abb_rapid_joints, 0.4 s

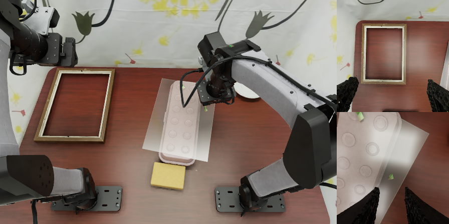R joints 23 86 68 -61 2 10, 276 -127 124, 18 4 -98, 22 -98 0, 38. L joints 12 78 98 -83 6 11, 278 282 303, 46 -1 -89, -2 -100 0, 94. Camera -119 3 732, 50 0 -86, 1 -100 1
T_ROB_R: MoveAbsJ [23.1,86.2,67.7,-60.7,2.1,9.9], vmax, fine, tool0;
T_ROB_R: g_MoveTo 37.7;
T_ROB_L: MoveAbsJ [12.0,77.7,97.7,-83.2,6.3,11.4], vmax, fine, tool0;
T_ROB_L: g_MoveTo 94.0;

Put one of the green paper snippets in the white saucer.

T_ROB_R: MoveAbsJ [23.1,87.5,62.3,-53.5,1.9,9.8], vmax, fine, tool0;
T_ROB_R: g_MoveTo 38.1;
